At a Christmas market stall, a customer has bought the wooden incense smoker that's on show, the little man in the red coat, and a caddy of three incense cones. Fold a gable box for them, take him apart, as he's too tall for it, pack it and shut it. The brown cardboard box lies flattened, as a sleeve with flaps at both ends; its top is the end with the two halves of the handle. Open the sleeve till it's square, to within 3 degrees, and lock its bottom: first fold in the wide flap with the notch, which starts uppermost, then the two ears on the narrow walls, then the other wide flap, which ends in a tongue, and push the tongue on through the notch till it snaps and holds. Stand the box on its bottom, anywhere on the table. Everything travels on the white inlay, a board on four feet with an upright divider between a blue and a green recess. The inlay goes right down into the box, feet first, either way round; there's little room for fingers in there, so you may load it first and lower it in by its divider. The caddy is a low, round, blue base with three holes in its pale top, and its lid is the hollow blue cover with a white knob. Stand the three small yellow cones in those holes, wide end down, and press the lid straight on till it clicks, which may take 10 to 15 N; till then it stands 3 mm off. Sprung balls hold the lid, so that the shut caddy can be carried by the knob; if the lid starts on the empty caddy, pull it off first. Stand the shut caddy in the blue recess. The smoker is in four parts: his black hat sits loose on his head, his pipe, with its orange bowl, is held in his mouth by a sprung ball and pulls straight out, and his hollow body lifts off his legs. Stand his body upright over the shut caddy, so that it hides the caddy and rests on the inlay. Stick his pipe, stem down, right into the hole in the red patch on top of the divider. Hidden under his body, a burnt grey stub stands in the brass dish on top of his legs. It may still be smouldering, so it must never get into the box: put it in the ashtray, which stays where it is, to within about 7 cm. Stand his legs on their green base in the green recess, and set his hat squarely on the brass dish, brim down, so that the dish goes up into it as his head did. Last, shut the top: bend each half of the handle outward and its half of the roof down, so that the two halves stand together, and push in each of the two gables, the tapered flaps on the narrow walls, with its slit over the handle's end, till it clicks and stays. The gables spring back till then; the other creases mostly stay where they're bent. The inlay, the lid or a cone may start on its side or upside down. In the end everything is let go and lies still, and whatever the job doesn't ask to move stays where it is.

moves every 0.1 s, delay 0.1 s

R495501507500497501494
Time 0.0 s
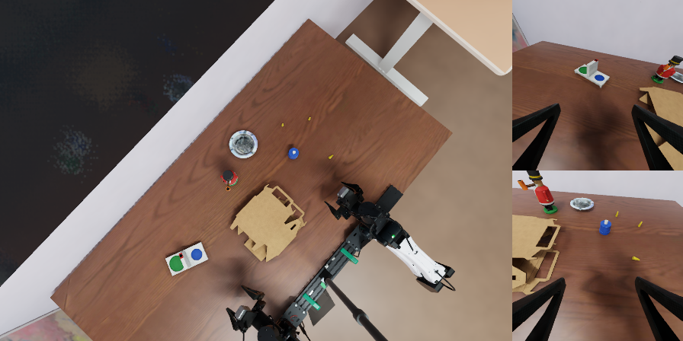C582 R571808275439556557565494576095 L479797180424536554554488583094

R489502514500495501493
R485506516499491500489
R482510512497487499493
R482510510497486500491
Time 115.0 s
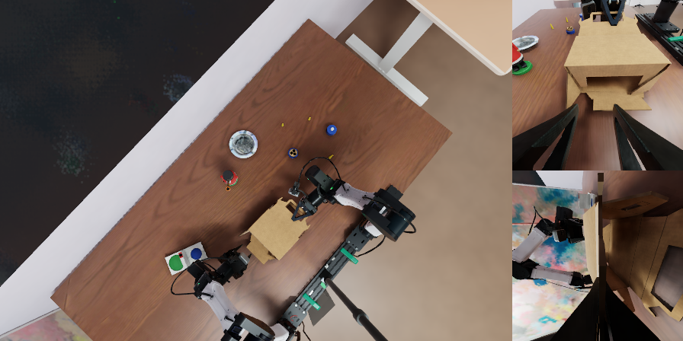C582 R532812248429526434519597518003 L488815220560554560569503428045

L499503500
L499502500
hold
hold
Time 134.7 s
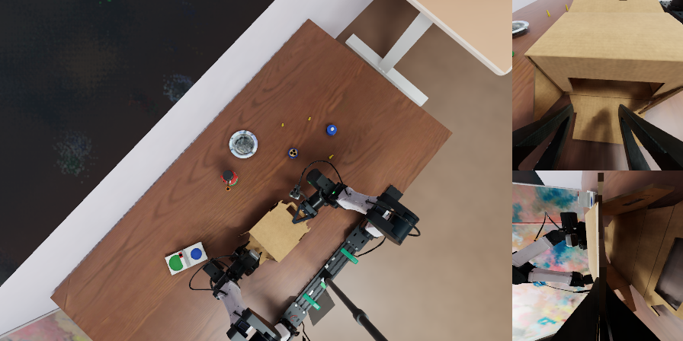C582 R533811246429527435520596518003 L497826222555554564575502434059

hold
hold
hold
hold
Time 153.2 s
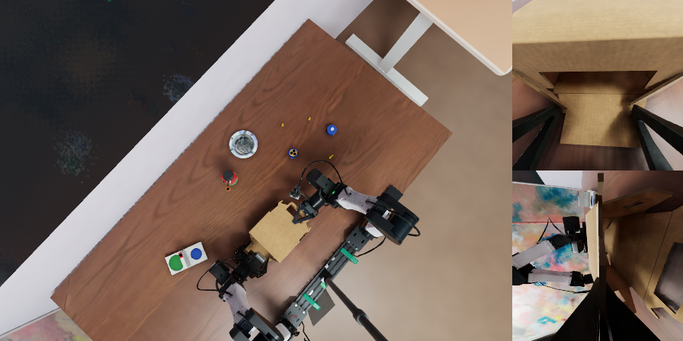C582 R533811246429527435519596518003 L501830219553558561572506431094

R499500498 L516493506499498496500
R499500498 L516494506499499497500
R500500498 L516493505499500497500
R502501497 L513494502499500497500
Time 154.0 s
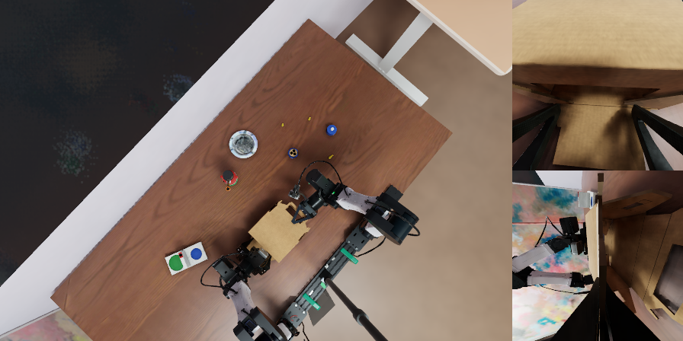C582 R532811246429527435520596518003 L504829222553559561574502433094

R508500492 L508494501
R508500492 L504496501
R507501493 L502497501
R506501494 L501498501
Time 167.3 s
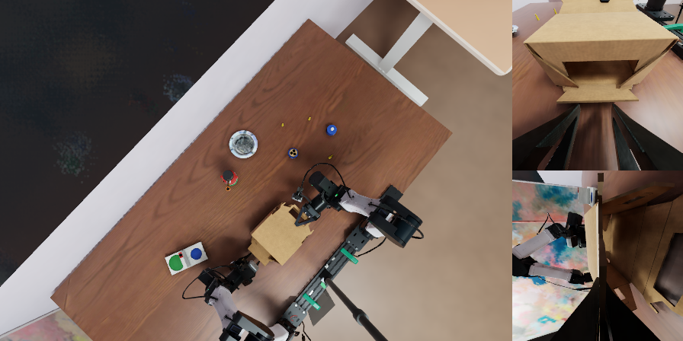C582 R535811244429527434519596518003 L497825212561553559569502427041

R498500502 L502502502500496500500
R497500503 L505504502500492500500
R497500504 L510500505500492498500
R496500504 L511491510501495496500
R495500503 L511485516502497495500
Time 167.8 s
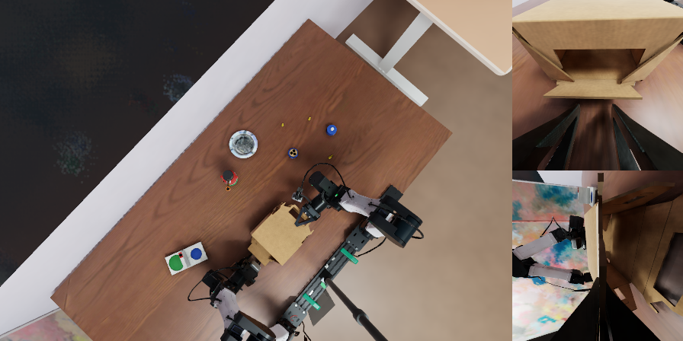C582 R535811243429527434519596518003 L498829211556554563573503432041

R495500503 L514482519504499495500
R495500502 L517481520503499496500
R495500502 L518480521503499497500
R496500502 L521482521502499496500
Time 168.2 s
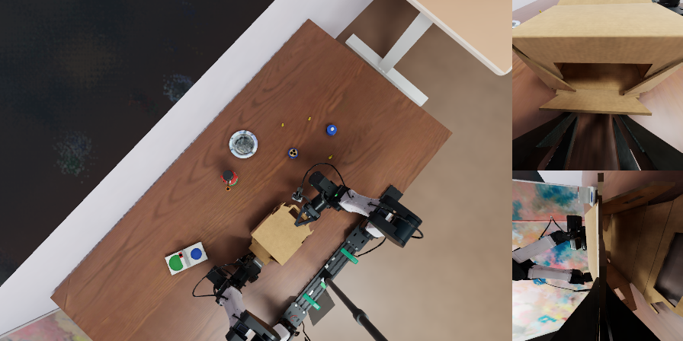C582 R535811243429526434519596518003 L501828216556553564574504432041

R496500502 L521484520502499495500
R496500502 L521486519501499494500
R497500502 L521487518500499494500
R497500502 L520488516500500495500
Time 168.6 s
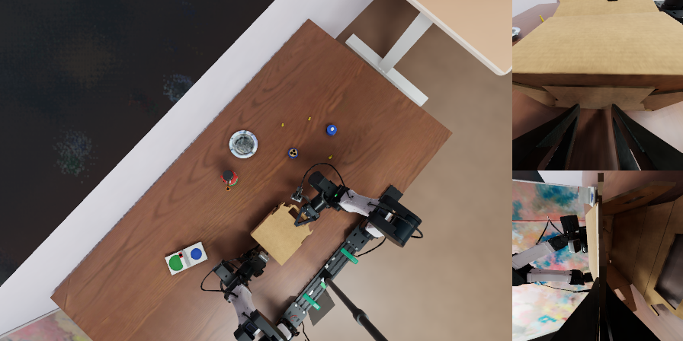C582 R535811243429526434519597518003 L505827221555553565575505434041

R497500502 L520488517501501495500
R497500501 L517487513502501495500
R497500501 L513486508502501495500
R498500501 L511487506502502496500
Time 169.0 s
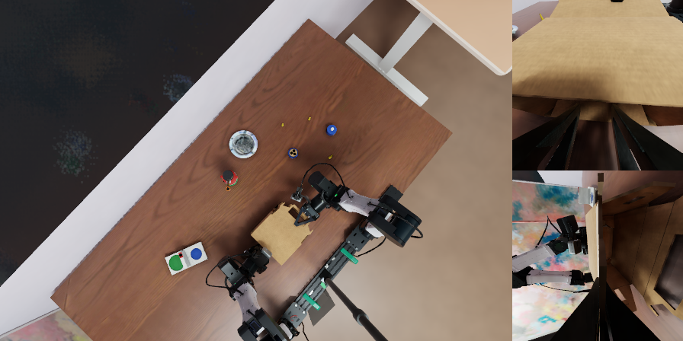C582 R535811244429526434519597518003 L508827224554553565576503435041

R498500501 L511487506503503497500
R498500501 L508487503503503498500
R498500502 L505487501504504498500
R499500502 L496489493504503499500
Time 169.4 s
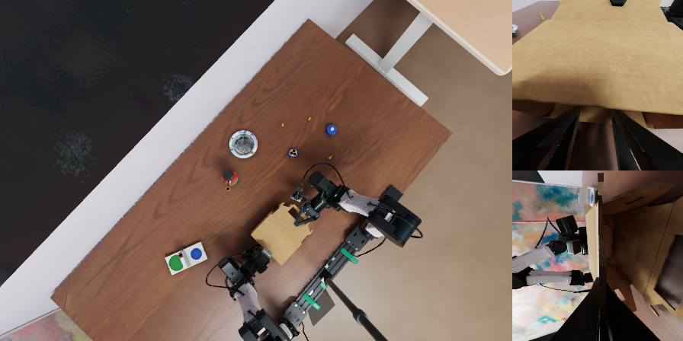C582 R535811244429526434519597518003 L509826224555552565576501435041

R499499502 L485491488505503500500
R499499503 L473491484506502503500
R499499503 L465492484509502506500
R499499503 L472494491510503508500
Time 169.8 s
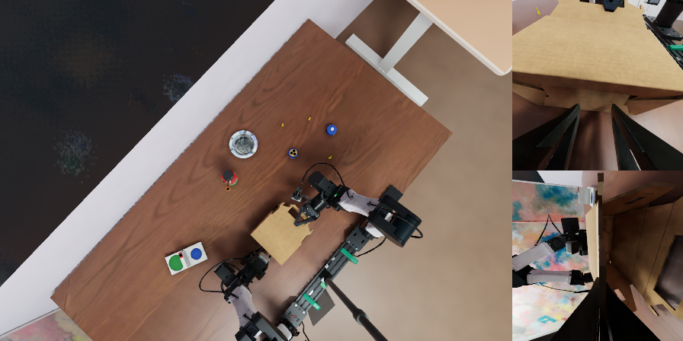C582 R535811244429526434519596518003 L507825217559551563576492435041

R499499503 L474495491510503509486
R499499503 L477494490508502507486
R499499502 L475494489507501506493
R499499502 L477495491506501507500
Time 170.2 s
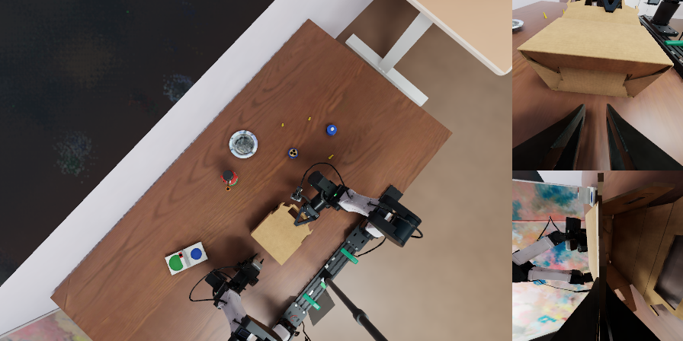C582 R535811244430527434519596518003 L501824212558550564576495435027

R499499502 L479496493506501507500
L484498496504501506500
L486499496503501505493
L487499496502501504493
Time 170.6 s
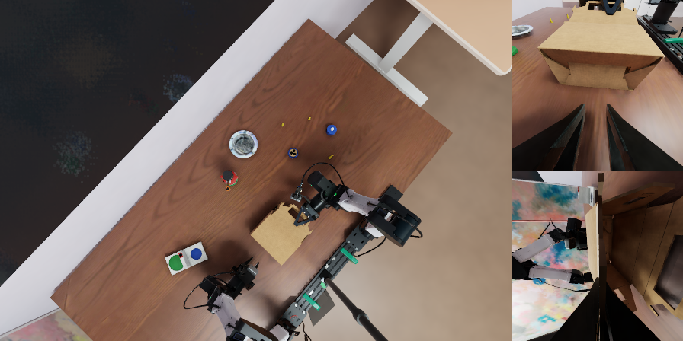C582 R535811244430527434519596518003 L497822209557549566576499435026

L485500495502501504500
L485500495502501505500
L485501494501501505500
L486500494501501504500
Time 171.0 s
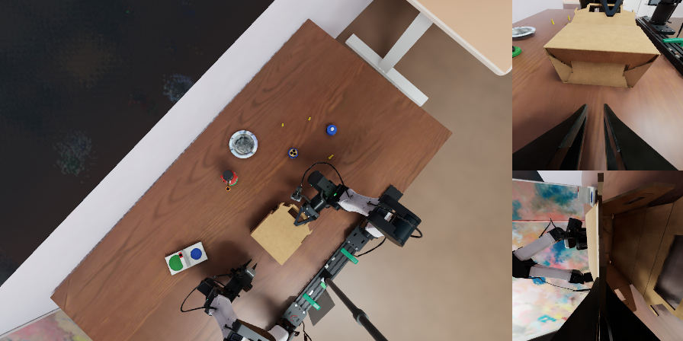C582 R535811244430527434519596518003 L495822208557548567576499436021

L488501496501501504500
L490502498501501504500
L492502499500501504500
L492502499500500504500
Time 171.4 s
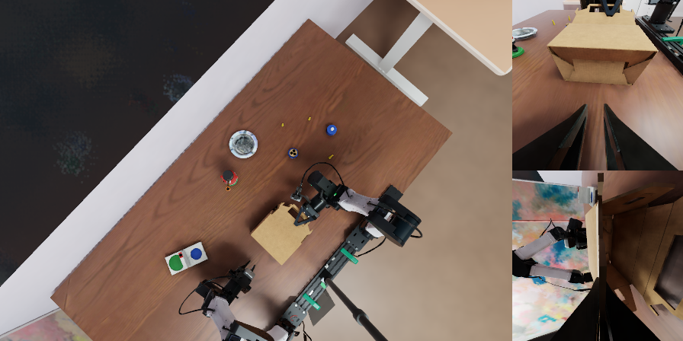C582 R535811244430527434519596518003 L494821207557548567576500435021

L492502499500500503500
L492501499500500503500
L493501500500500503500
L496501500
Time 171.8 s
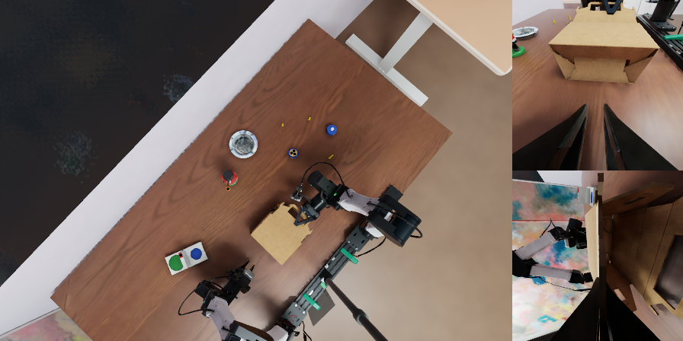C582 R535811244430527434519596518003 L493822207556549567576502436021

L498501500
hold
hold
hold
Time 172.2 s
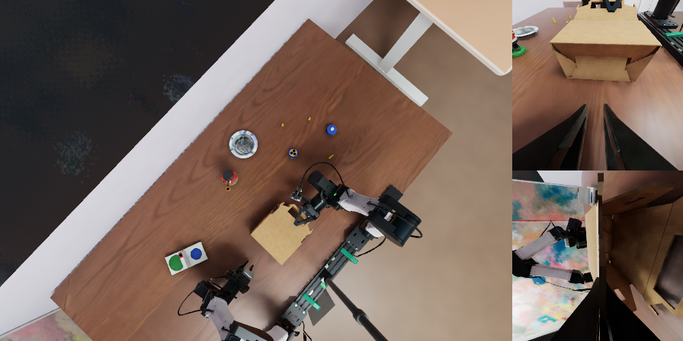C582 R535811244430527434519596518003 L492822206555550567576502435021

hold
R499497499501501499498 L499498498499500500500
R498495498502501498498 L499496496498501501500
R495488495505501494498 L498495495497501501495
R492482491509500491498 L499494494496501501495
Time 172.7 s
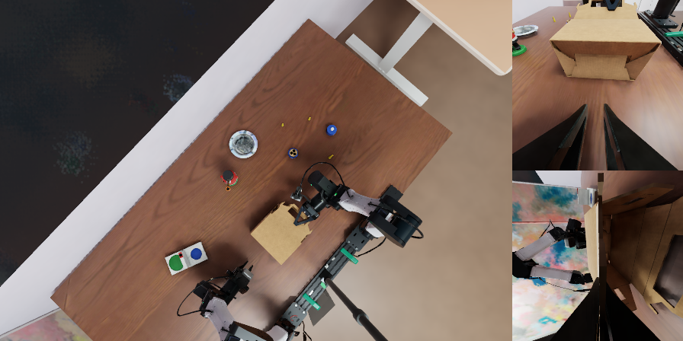C582 R534811244430528435522596518003 L492822206555551566576501435020

R487475488514499489498 L498492494496501502495
R484472486517498489498 L498491494496501503500
R479469487519493492498 L497489494497501504500
R476468490519488494498 L497488494497501504500
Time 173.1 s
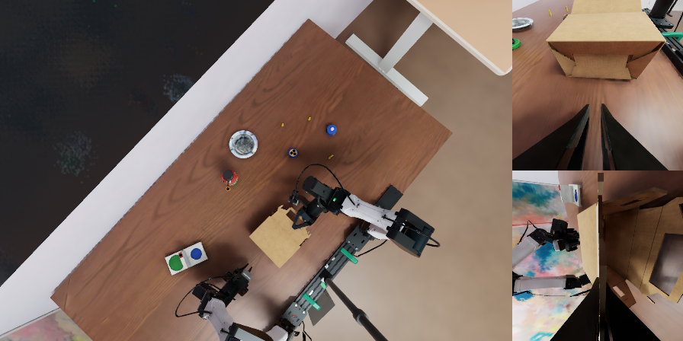C582 R532806241438550439541586529003 L491821204556553563576497435014

R476470491519484496498 L497488494497501504500
R476475491519481498498 L497489495497501504500
R478478489518478500498 L497488495496501504495
R479480488517476501498 L498488495496501503495
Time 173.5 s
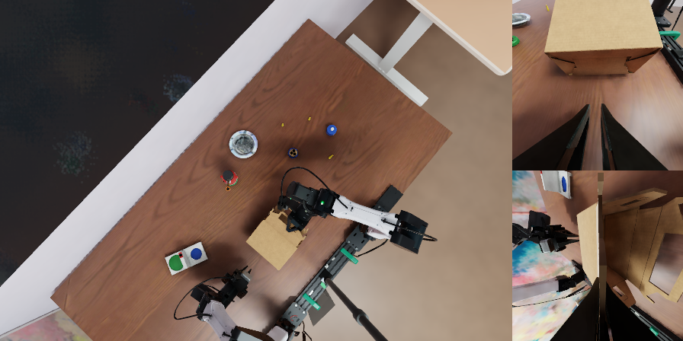C582 R526799239456569443549572549003 L491819202556557560575496434013

R480482486516475503498 L498487494496500503500
R481483485515474503498 L498487494496500503500
R484484484514473504498 L498486495496500503500
R484485483513472504498 L498486495496500503500
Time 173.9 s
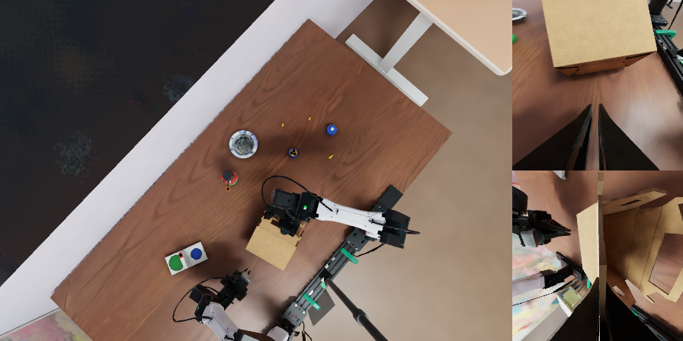C582 R521794236474581447541558570003 L490817201556560557574494433008

R486486481512472505498 L499485495496500503492
R487487480512472505498 L500485495495500503492
R491487479511472505498 L500485496495499503500
R493488479511472506498 L500484496495499503500
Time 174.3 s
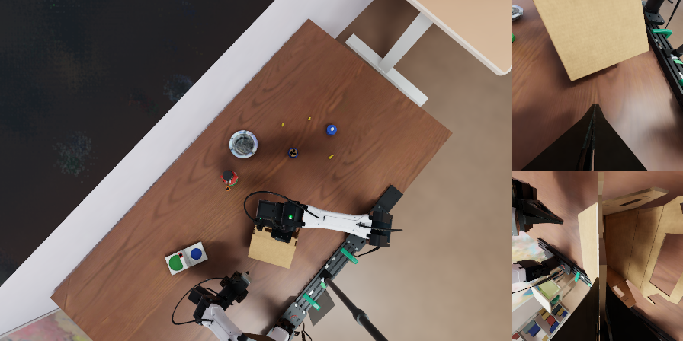C582 R518792233490589456524546586003 L490814199556563554574493433000

R494489479510472506498 L501484496495499502500
R495490480510472506498 L502483497495499502500
R496492482507471506498 L502483497495499502500
R498494483505470506498 L503482497495500502500
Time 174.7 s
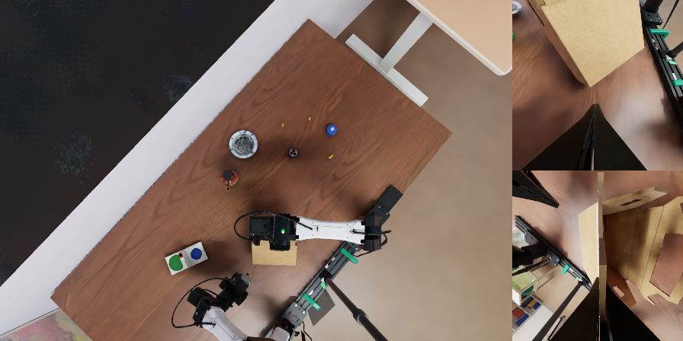C582 R518790229500594467501533594003 L490810198555566552574491433000

R500496485502470506498 L503482498495500502500
R501496486500469505498 L504482498495500502500
R502496486499468505498 L504482498495500502500
R502496485499467506498 L505481499495500502500
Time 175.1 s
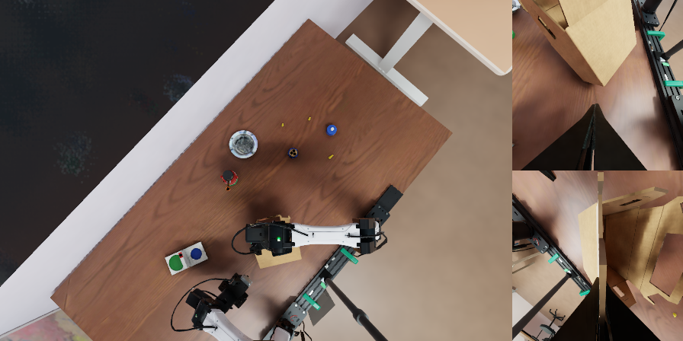C582 R519789227507596474477527593003 L490806197554568549574488434000

R504497484498467506498 L506481500495500503500
R505497484498467506498 L507481500495500503500
R506499484498467506498 L507480499495500502500
R507500484499467506498 L507481499495500502500
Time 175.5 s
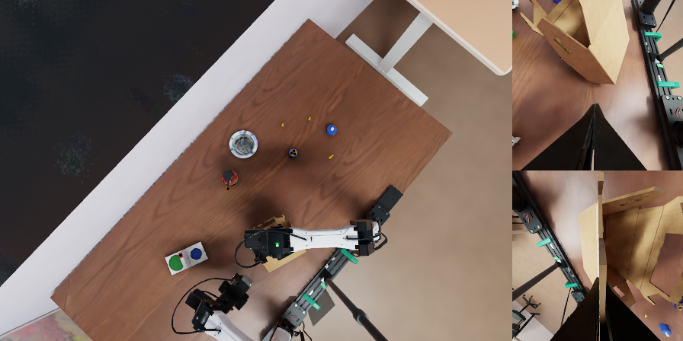C582 R520790226511597479451524584003 L491801196553571546574487434000

R510503484499472506498 L507482499495501502500
R513506484500476505498 L508482499495501502500
R515509484500484505498 L509482500495501502500
R513512485501489505498 L510482500496500503500
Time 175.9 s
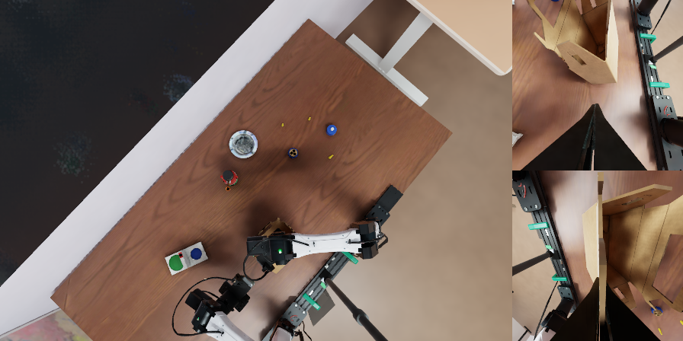C582 R523791224511598484432519570003 L492797196553573542574484434000

R510510488500493503498 L511483501497500502500
R508508492500495500498 L511483500497500502500
R511509489501495501498 L512484501
R516510484503496503498 L513484501
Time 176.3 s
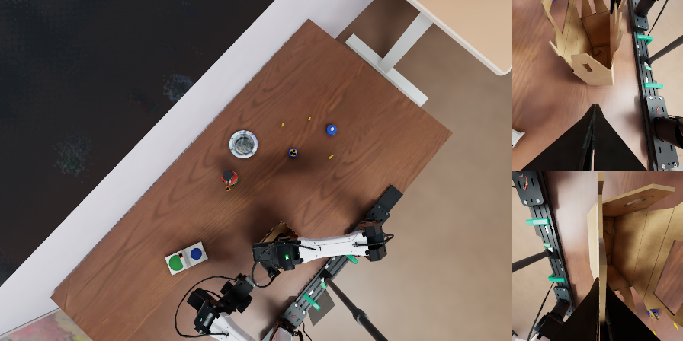C582 R525792221509599485428516567003 L494793196553575540574483434000

R520512482504497504498 L514484502
R520513482504497505498 L514484502
R520512484504499505498 L514485503
R521508486503500504498 L514486503
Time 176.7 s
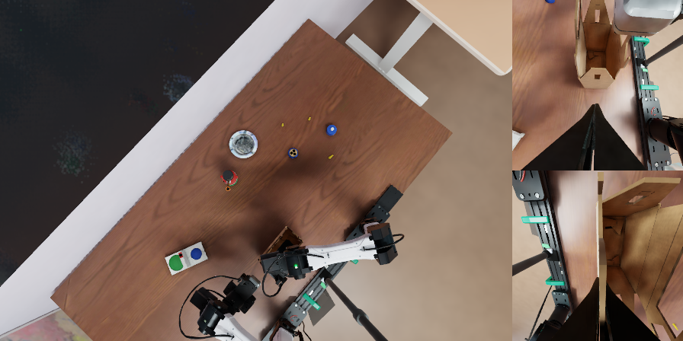C582 R530796216505599490425510565003 L496790196552576539573483434000

R518502487502500504498 L513488502
R516503487501499503498 L513488502
R515504488 L513488502
R515505488499499502498 L513488503
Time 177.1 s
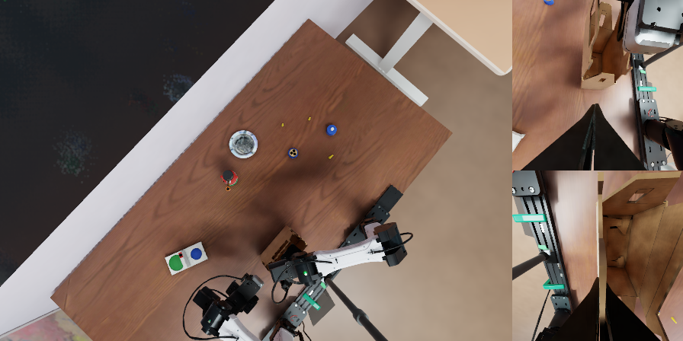C582 R533797214500600495425503566003 L498788196552577538573483434000

R514506489 L512489503
R512505491 L512489503
R509505492 L513488503
R508504493498498499498 L514487503
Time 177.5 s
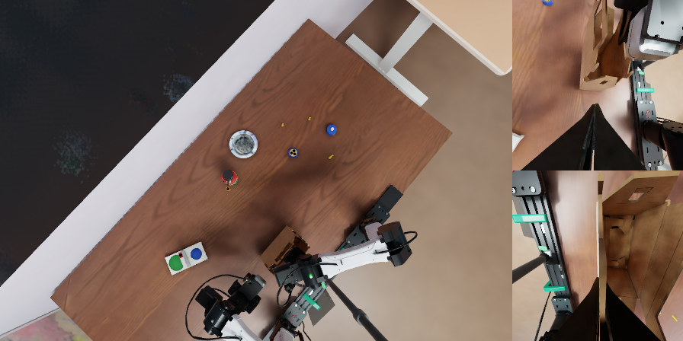C582 R535798213497600496426501567003 L500787197551577538573483434000

R508504493498497499498 L512488503
R508505493498497499498 L510489502
R508505493498497499498 L508491502
R507504494498498498498 L508491502
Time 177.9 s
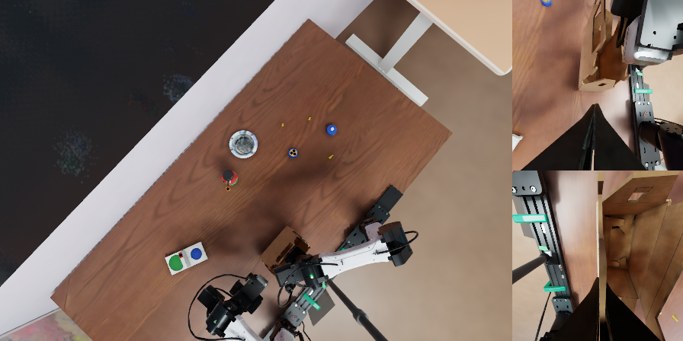C582 R536798213497600496426500567003 L502786197551577537574483434000

R506504495498498498498 L508491503
R505503495 L508491503
R504503496 L506493502
R504503496 L503496502
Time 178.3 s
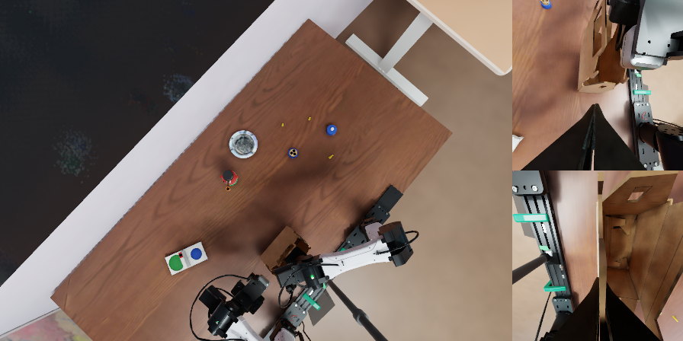C582 R536798212497600496425500567003 L503785197551577538574484434000

R504503496 L502498501
R504503496
R504503496
R504503496
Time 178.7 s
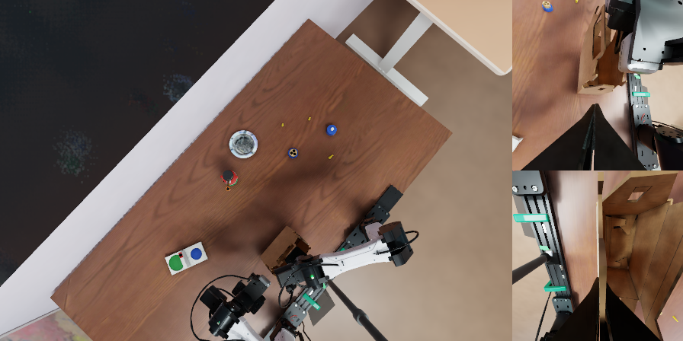C582 R536798212497600496425501567003 L504784198551576539574483435000

R504503496
R504503496
R504503497
R503503497
R503503497
R500502499
R497502502
R495501503
R493501504
R493501504
R492501504
R491501504
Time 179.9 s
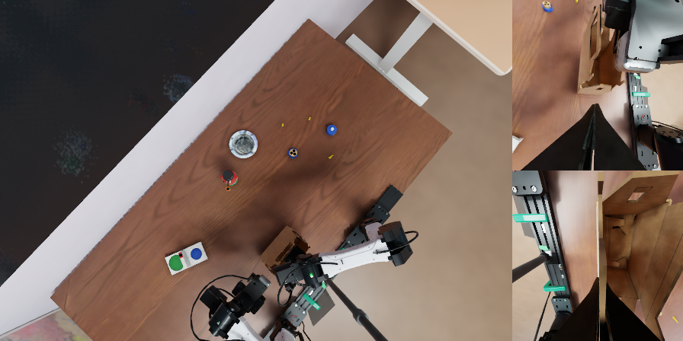C582 R535798213497600495425501567003 L504784198551576539574483435000

R492501503
R492501504
R492502504
R493502503
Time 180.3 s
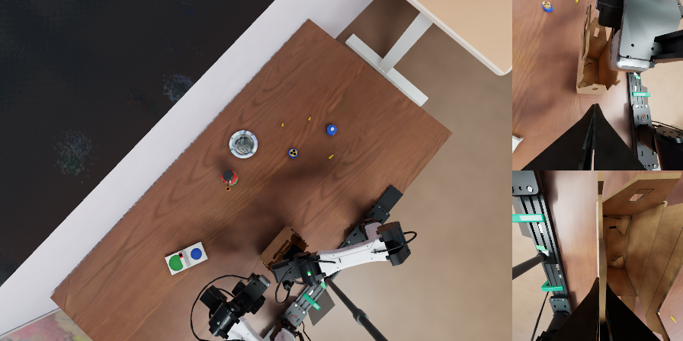C582 R534798215497600495425501567003 L504784198551576539574483435000

R495502501
R497502499
R497502499
R497502499
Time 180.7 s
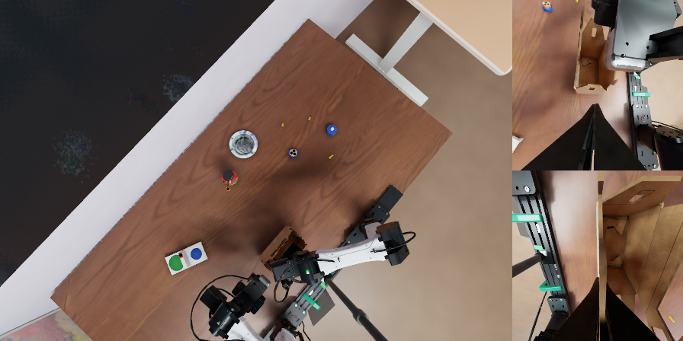C582 R533797215497600496425501566003 L504784198552576539574483435000

R497502499
R497502499
R497502499
R497502499
R497502499 L501502503500500498500
R497502499 L503503507500500497500
R497502499 L508508517499499493500
R497502499 L512512526498498489500
R497502499 L516516532496497484500
R497502499 L519518533494496480500
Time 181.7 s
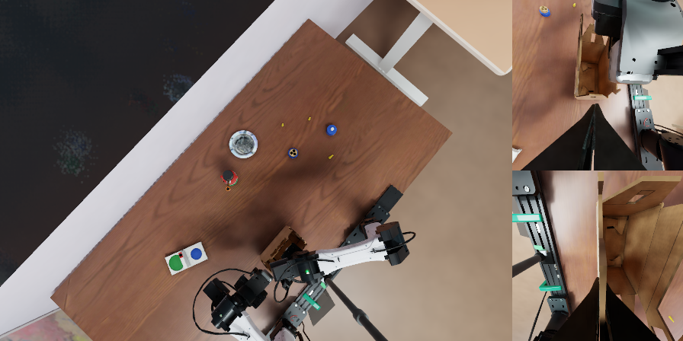C582 R533797215497600496425501566003 L506785203555575538572482433000

R497502499 L515519525495496484500
R498502499 L511519518497496488500
R498502499 L503518511498496492500
R498502498 L500519507498497494500
